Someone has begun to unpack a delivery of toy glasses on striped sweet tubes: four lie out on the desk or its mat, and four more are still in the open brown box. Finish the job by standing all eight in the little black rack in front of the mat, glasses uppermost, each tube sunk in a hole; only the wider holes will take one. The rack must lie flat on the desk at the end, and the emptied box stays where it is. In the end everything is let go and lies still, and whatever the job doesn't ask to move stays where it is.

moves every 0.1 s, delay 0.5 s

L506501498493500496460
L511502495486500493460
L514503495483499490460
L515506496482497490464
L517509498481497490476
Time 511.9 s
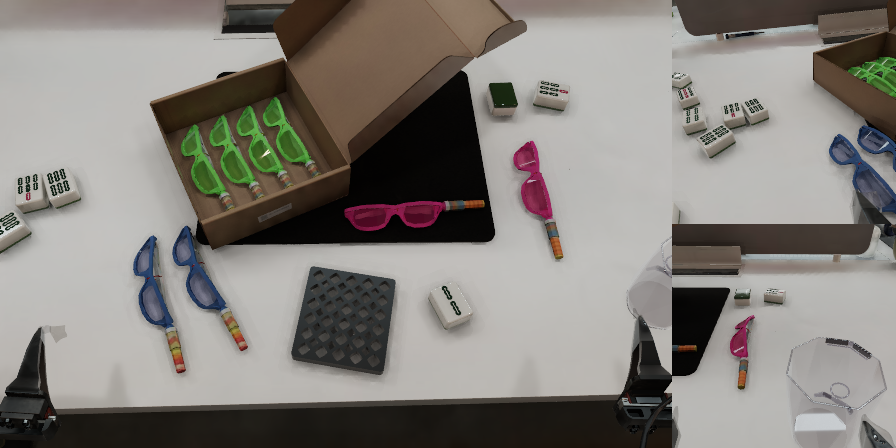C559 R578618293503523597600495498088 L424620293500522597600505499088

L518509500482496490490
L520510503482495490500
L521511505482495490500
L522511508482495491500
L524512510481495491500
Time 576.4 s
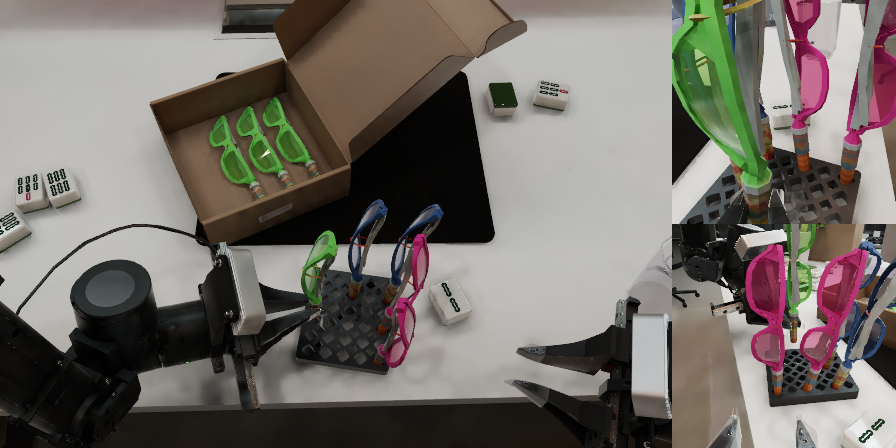C559 R541625288405510531530496595028 L495637305595514527526505404010

L510494497510509497491
L510494498510509497491
L510494499510509497491
L507495498508507497491
L505493498506504497491
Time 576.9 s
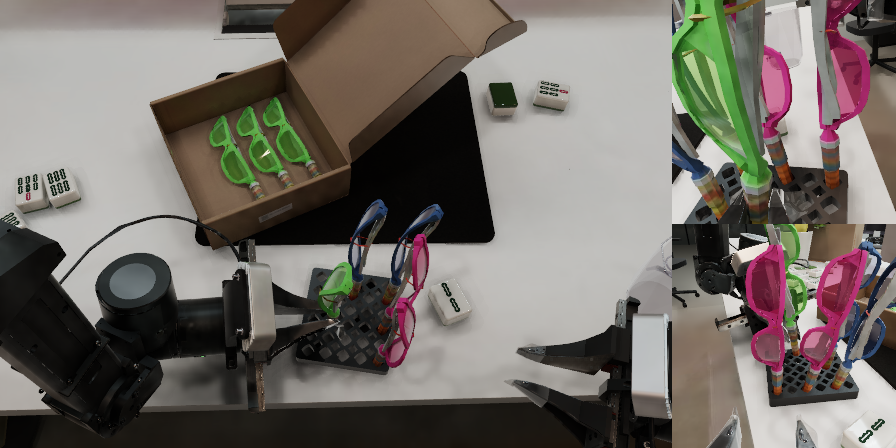C559 R541625288405510531530496595028 L499639304599509513511517402010

L504492498505503497491
L503490499505502497491
L503490500505502497491
L503490500505502497491
L503492499504502498491
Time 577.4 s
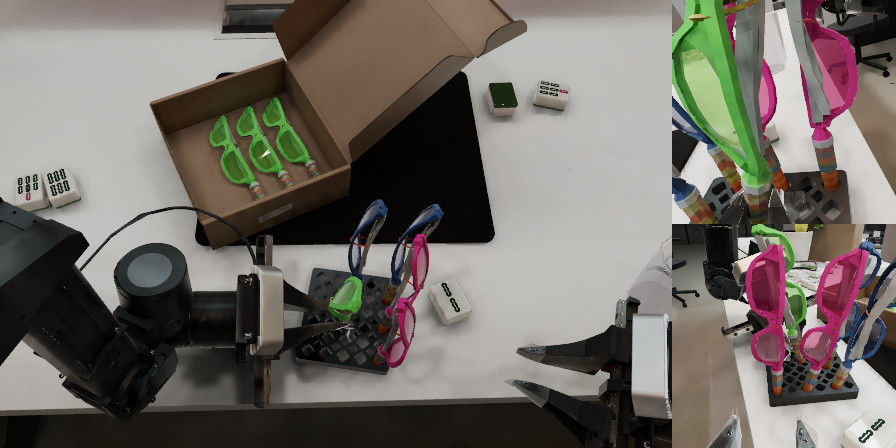C559 R541625288405510531530496595028 L502641304600508505503524403010

L501496499
L501497500
L500497501
hold
hold
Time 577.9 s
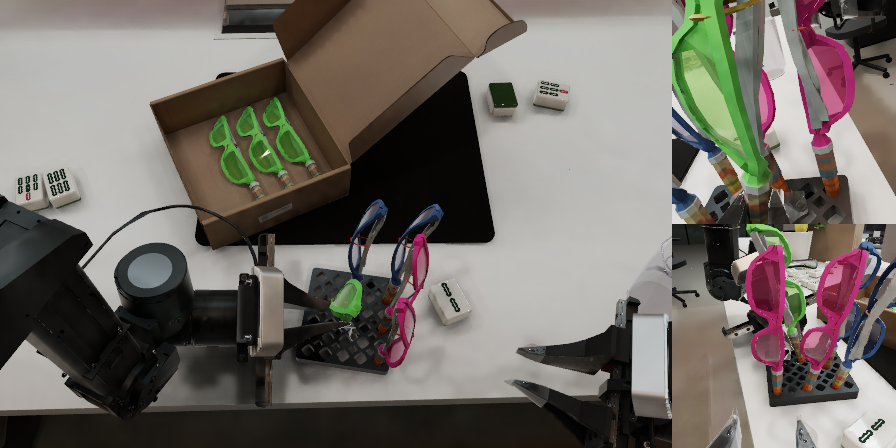C559 R541625288405510531530496595028 L502639303600506504502527404010

hold
hold
L500504500
L501508501
L501512501
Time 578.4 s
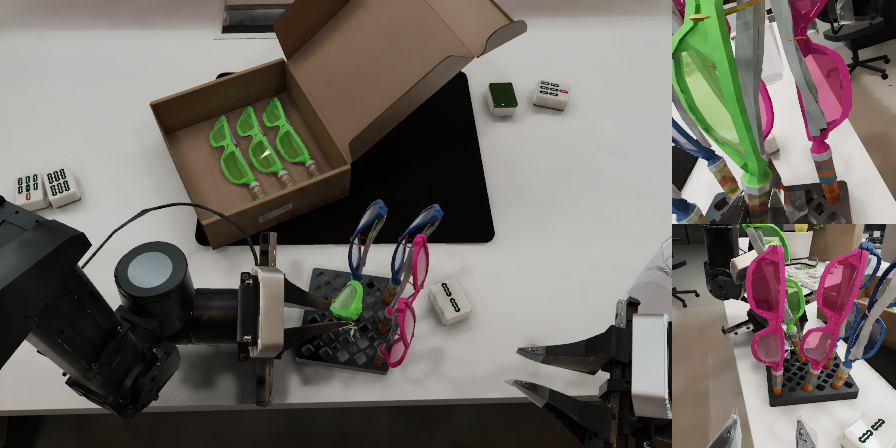C559 R541625288405510531530496595028 L503639303600505503501528404010

L500513500
L500508498
L499504497
L499504496
L499504496
L499504496
L499504496
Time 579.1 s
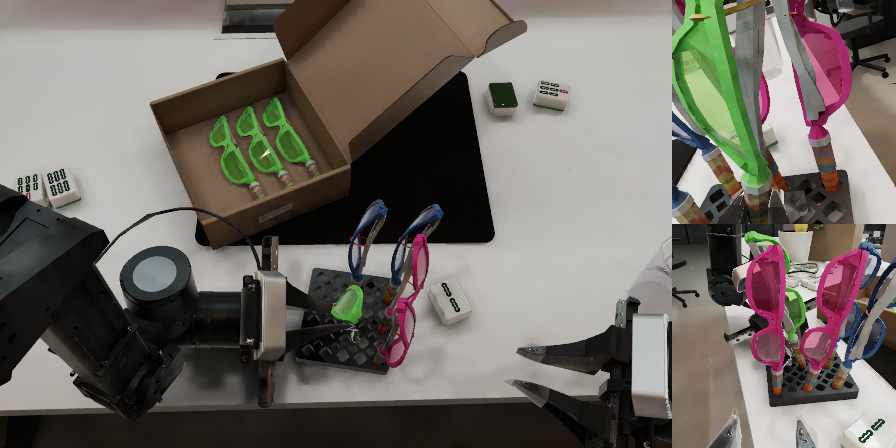C559 R541625288405510531530496595028 L503641304600505503501529404010

L499505496
L499505496
L499507498495499501491
L500509501492499502491
L501509504486499504491
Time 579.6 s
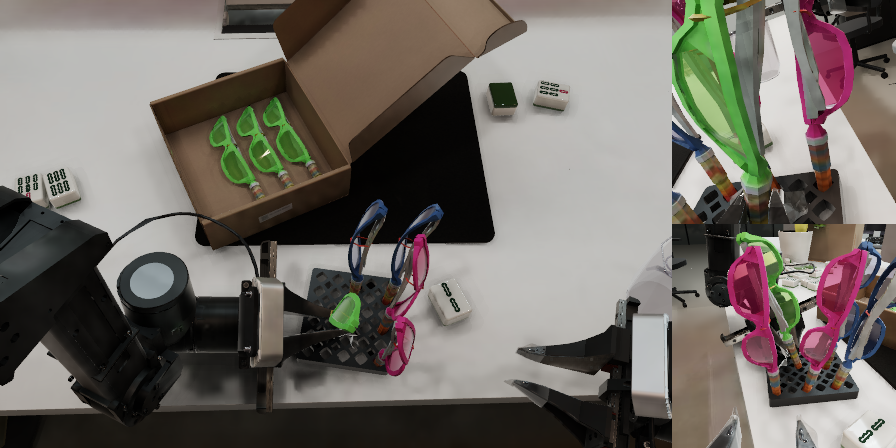C559 R541625288405510531530496595028 L502641302600505502501529404010

L501509507481499505491
L500510508478498505491
L500510508478498505491
L499510506482498505491
L499511507486497507491
